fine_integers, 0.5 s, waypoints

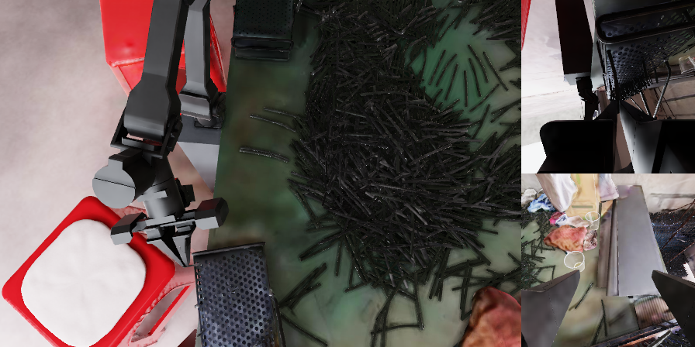R 352 -335 267, 75 -2 -66, -2 -100 1, 86. L 24 -7 166, 31 -79 -52, 95 22 22, 1. Camera 153 -1 747, -2 26 -97, 100 9 0
35210,-33464,26658,28502,-169,12909,8600,2351,-656,16555,14502,16200,-5527,144

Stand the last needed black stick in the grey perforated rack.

35211,-33464,26663,28494,-164,12924,8600,2358,-624,15617,14526,16155,-5520,0
